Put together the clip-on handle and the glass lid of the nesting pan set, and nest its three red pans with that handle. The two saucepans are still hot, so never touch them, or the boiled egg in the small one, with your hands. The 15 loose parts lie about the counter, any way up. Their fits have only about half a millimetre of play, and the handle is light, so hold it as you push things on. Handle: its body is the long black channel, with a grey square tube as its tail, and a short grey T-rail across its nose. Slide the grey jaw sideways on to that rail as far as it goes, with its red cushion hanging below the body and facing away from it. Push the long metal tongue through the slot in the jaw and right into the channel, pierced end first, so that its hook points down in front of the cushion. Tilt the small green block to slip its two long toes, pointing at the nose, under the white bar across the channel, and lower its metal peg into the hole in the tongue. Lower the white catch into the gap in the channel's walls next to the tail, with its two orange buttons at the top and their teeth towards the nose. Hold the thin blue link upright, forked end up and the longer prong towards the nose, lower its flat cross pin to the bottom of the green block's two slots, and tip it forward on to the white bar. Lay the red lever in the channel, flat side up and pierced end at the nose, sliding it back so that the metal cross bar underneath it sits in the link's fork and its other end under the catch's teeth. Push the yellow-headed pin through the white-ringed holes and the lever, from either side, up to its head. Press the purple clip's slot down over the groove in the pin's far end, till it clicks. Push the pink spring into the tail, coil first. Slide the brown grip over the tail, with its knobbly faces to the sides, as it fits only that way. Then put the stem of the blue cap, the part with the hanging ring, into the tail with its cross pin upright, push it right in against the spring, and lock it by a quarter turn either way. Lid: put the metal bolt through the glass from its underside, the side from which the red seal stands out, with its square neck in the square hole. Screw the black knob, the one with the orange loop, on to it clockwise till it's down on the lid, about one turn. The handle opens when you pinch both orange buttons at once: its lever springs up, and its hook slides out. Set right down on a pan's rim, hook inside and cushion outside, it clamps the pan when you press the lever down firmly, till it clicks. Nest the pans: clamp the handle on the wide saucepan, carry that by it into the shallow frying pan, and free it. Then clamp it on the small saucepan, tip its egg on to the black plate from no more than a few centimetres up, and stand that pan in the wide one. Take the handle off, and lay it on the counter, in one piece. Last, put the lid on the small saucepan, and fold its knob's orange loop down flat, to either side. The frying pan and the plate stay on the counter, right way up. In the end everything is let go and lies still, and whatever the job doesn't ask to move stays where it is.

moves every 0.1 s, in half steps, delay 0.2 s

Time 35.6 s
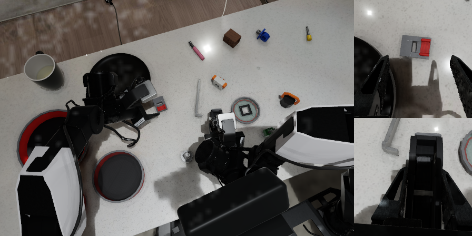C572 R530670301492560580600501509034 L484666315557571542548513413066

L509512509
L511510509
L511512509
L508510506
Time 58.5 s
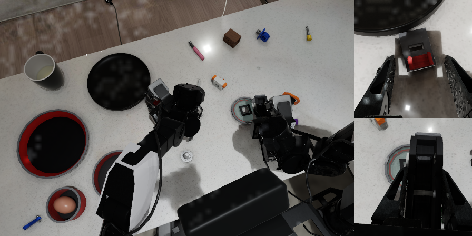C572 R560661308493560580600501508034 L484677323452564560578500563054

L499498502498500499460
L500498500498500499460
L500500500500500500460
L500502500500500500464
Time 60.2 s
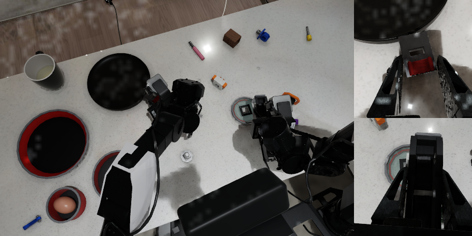C572 R560661308493560580600501508034 L483671323451565559578502562037

L502496501
L502494501
L502494501
L502496501
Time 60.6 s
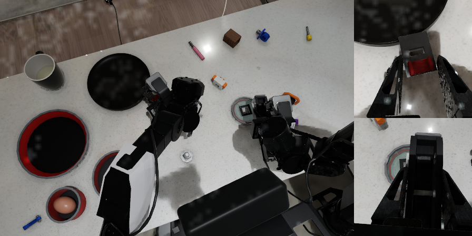C572 R560661308493560580600501508034 L483670323451565559578502563037

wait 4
L504502471499516497490
L509506441495532496490
L508502418495542496490
L505500410497546497490
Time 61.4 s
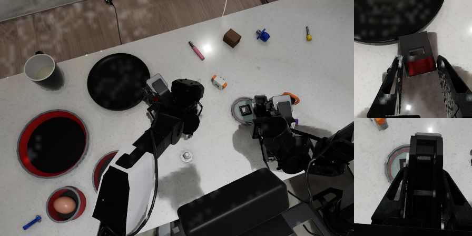C572 R560661308493560580600501508034 L485671320456565562582501557037

L506502408498544499490
L502502418500538500490
L502502437500528500490
L498512462502518501490
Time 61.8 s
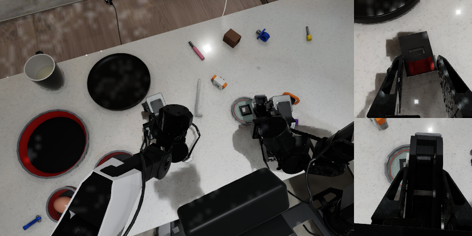C572 R560661308493560580600501508034 L486671305477566572595500530037

L498518475502512501490
L497522481500508500490
L497518488
L496516494
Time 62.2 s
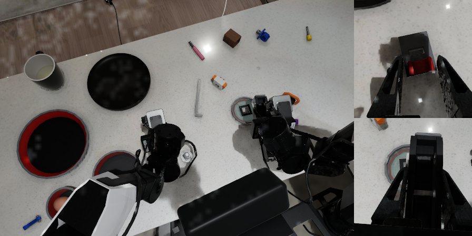C572 R560661308493560580600501508034 L487673301483565574597500523037

L496518498
L496522498
L496518498
L496516498
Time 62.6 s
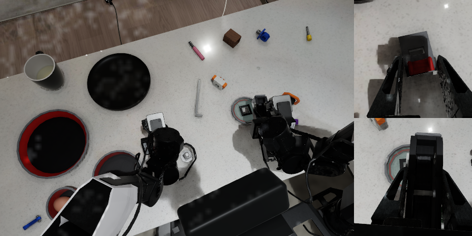C572 R560661308493560580600501508034 L487675300483565574597500522037

L498514499
L496512498
L496510498
L496506498
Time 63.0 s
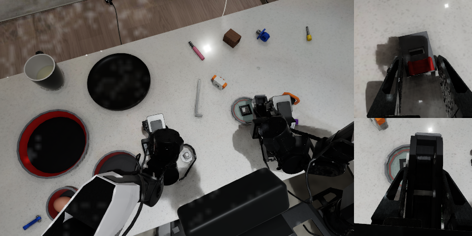C572 R560661308493560580600501508034 L487677300483565574597500522037

L496504498
L496504498
L498504499
hold
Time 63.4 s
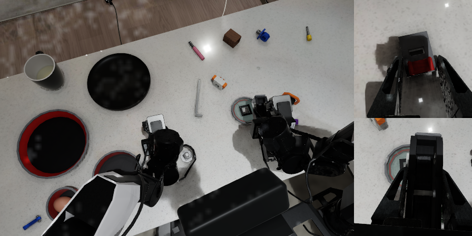C572 R560661308493560580600501508034 L487677300483565574597500522037

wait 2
L498502499499502502521
L500502500499502502521
L500502500500500500518
hold
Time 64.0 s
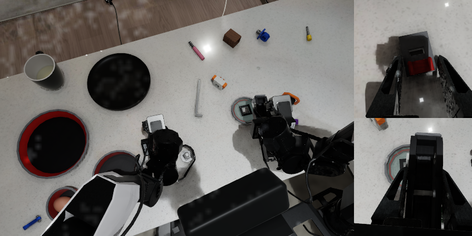C572 R560661308493560580600501508034 L487677300483565574598501521054

hold
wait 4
L502492495
L504486491
L506480483
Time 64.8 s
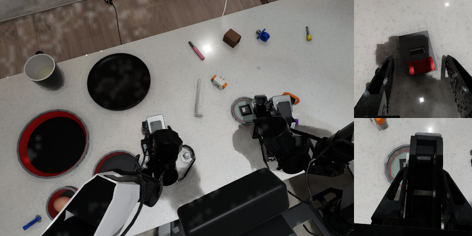C572 R560661308493560580600501508034 L487678299483565574598501521056

L507472479
L510466467
L511460457
L509472469
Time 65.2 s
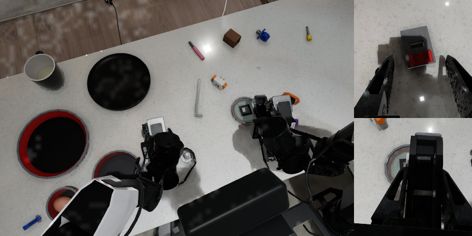C572 R560661308493560580600501508034 L487674296483565574598501522056

L505486489
hold
hold
hold
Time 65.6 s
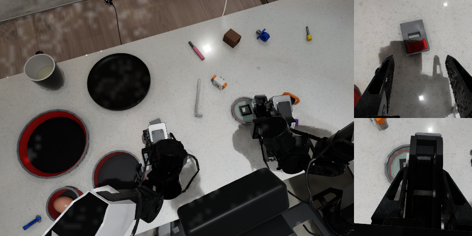C572 R560661308493560580600501508034 L489670292484565574598500521056

L499494502485498493500
L497488507473494488500
L497474516472492485500
L495470520473490486500
L498478514470490489500
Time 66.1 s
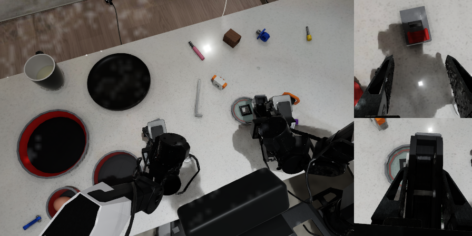C572 R560661308493560580600501508034 L489670291486577562597498524056

L500480515470488489500
L501484513469486491500
L501486513468486492500
L501486513468486492500
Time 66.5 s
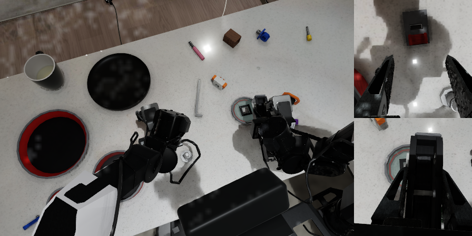C572 R560661308493560580600501508034 L489667293488590542594497533056

L501488513469484495500
L499502513484490497500
L500514511494496499500
L498516505
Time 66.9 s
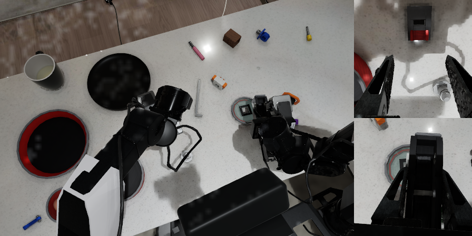C572 R560661308493560580600501508034 L489665295488596524591501541056

L498516505
L498514505
L498516505
L499514502
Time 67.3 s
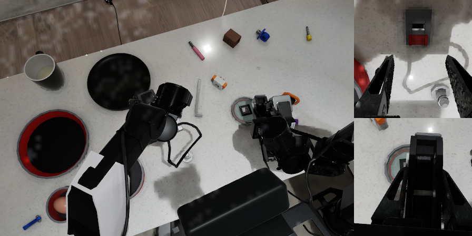C572 R560661308493560580600501508034 L488667295488596524591501542056

L499508502
hold
hold
hold
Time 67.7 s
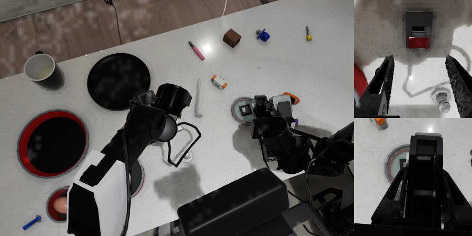C572 R560661308493560580600501508034 L488669296488596523591501542056

L498520505499502497500
L498536510
L494540508
L496536505
L498528504
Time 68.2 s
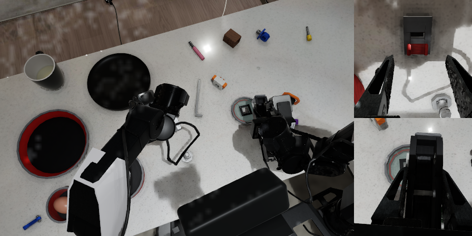C572 R560661308493560580600501508034 L488673297489597524591500541056

L498524505
L499514502
L498506499
L500500500500502500460
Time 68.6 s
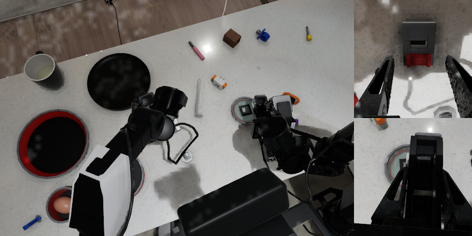C572 R560661308493560580600501508034 L487678298489597523591500541056

L499500502500502500460
L499498502500500500460
L499498502500498500468
L500500500500500500468
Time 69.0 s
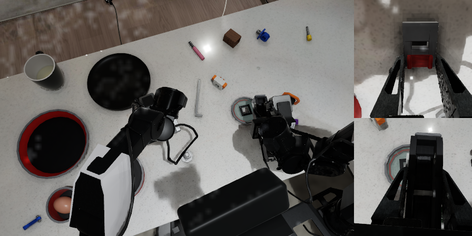C572 R560661308493560580600501508034 L487678298489597523592501540033

L500500500500500500468
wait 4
L502482501
L504466502
L505460504
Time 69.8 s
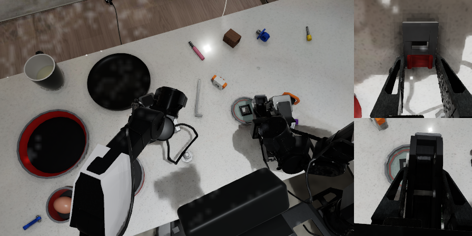C572 R560661308493560580600501508034 L487677297489597522591502540033

L505462502
L506476501
L505488502
L504496502
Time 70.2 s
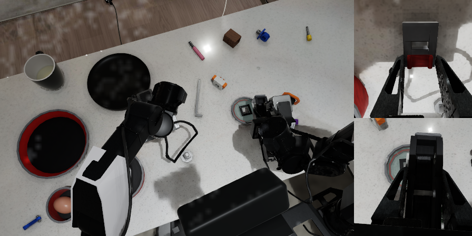C572 R560661308493560580600501508034 L487672298489597522591501541033

hold
hold
hold
hold
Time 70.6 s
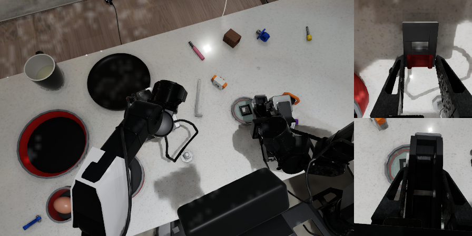C572 R560661308493560580600501508034 L487671298489597522591501541033

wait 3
R488496497496486500490 L498492475502512490490
R476492496488472501490 L497486453505522480490
R471486496485468504490 L491474437506526476490
R472482498487468505490 L490470443509526475490
R471480500490468507490 L493476448508526477490
R473482501492468507490 L498480455510526478490
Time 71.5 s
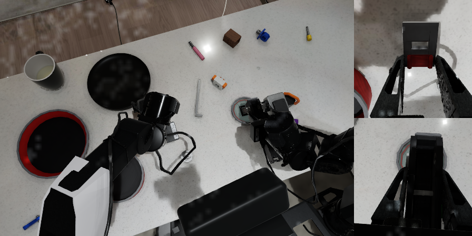C572 R555660306475568569595504531034 L489668289508596527596485523033

R474484499494468508490 L500482461513526480490
R472484498495468506490 L502480466515526481490
R472484498497468507490 L503480473515526481490
R471482500496468509490 L504480476517526481490
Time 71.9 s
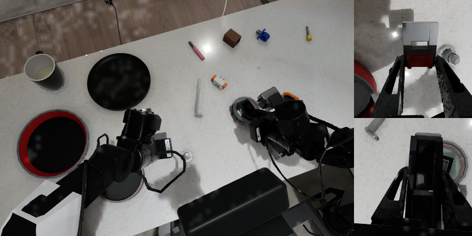C572 R549658305457571556584510553034 L491664282528591531595470502033

R473486501498468510490 L505482480518524484490
R473486501500468511490 L506482481520524485490
R474488499500468511490 L509482484523524484490
R473488501501468512490 L508482486523524484490
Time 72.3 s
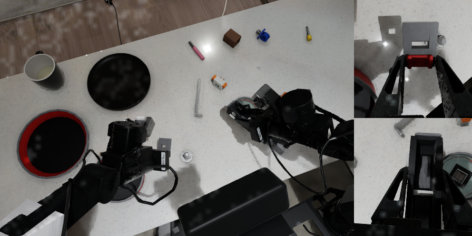C572 R542655303438568539565518574034 L494660277547581536588459477033

R473490501503468512490 L508482488522524486490
R473492501503468512490 L508482488524524486490
R471490500504468515490 L509482491525522487490
R471488500506470516490 L510484492525520487490
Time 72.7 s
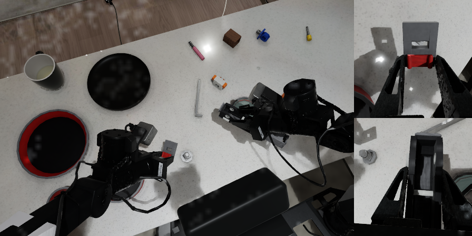C572 R537653301424561523544522587034 L497657275561569538578456455033

R473490501506470516490 L511486494525522487490
R473490501508470517490 L511488494525522487490
R472492503508470517490 L512488499527520488490
R473492501507470519490 L513488499528520491490
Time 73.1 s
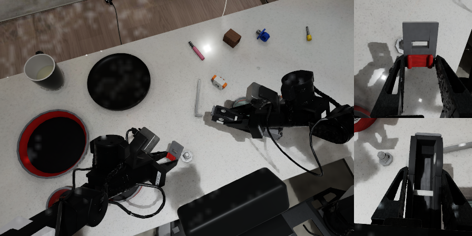C572 R532651300415552509523522595034 L499654274572557539566459437033

R473492501509472519490 L516490503528520491490
R474494499511474520490 L517488506528518491490
R472494498511472520490 L517488510528518491490
R472494498511472520490 L518486513531518490490
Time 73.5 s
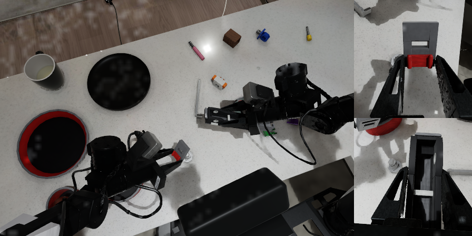C572 R527648299409540493500517598034 L503650275581544539554470421033

R470492498510474522490 L521486516531518490490
R471492496510474522490 L523488517530518492490
R481498498507484514490 L514492513518510495490
R483498499506486511490 L511492514516508494490
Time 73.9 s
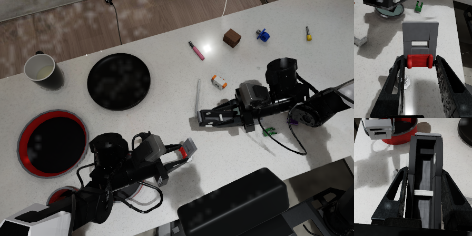C572 R522646297406527478479509597034 L508648277588531535541485410033

R485496495507484514490 L514490513520510494490
R484494497507486514490 L513492515520508496490
R486498498504490511490 L510496511512506497490
R490498498504494506490 L506494511510506498490
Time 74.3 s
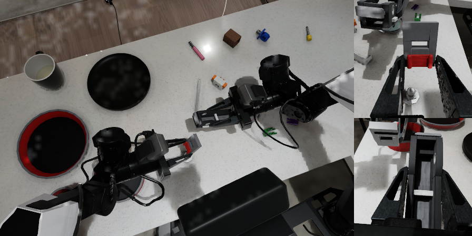C572 R520646297407520470470502595034 L510647280591524534536494407033

R495500498 L501494513508504497490
R495498496 L497498516507502499490
R495498498 L497500516507502499490
R496498498 L498498510
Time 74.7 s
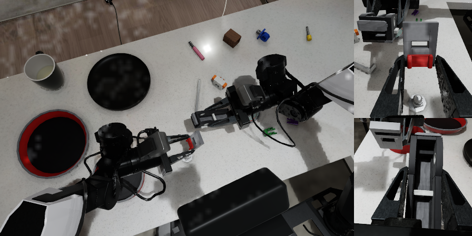C572 R519646297407519469469501595034 L511646282592521532533498406033

L496500505
hold
hold
hold
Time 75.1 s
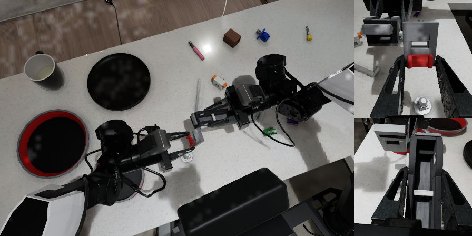C572 R519645297407518468468500595034 L511646283593520532533500406033

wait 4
L502500505
L503500508499502502490
L501500507
hold
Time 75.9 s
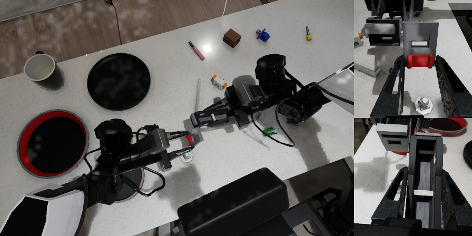C572 R519645297407518468468500595034 L511646284593521532532500405033

hold
hold
hold
hold
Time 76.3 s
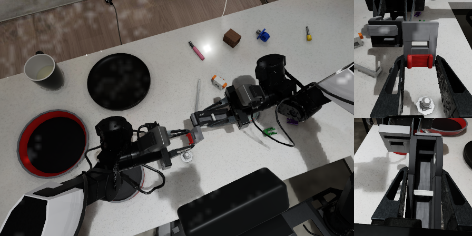C572 R519645297407518468468500595034 L511645284593521531532500405033

L498500504
L498500505
L497500507
L497500507
L497500507
L502500505
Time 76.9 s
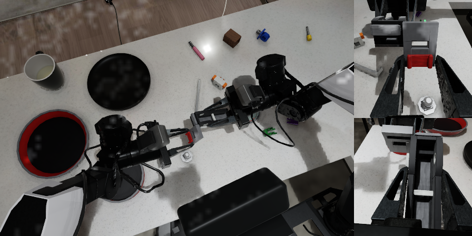C572 R519645297407518468468500595034 L510646285593521531532500405033

L507500503
L507500503
L505500504
L499500506
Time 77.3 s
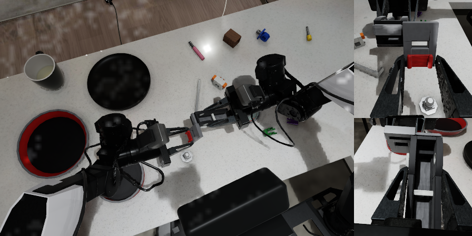C572 R519645297407518468468500595034 L510646286593521531532500405033

L497502507
L496500509
L495500511
L493500515
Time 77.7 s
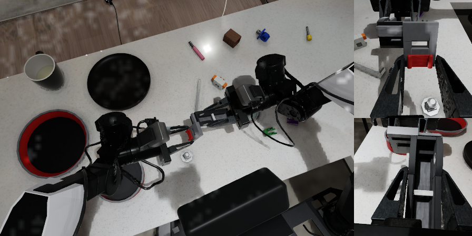C572 R519645297407518468468500595034 L510646287593520531531500405033

L494500517
L494500517
L494500517
L495500511
